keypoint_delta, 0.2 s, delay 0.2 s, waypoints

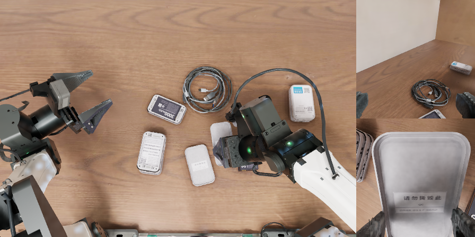R 103 789 190, -45 88 17, 88 40 26, 59. L -189 662 296, 82 0 57, 57 -2 -82, 75. Camera 890, -2 95 33, 100 2 0

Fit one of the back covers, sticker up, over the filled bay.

R537510502437394484375426528 L500500500503500495498499503
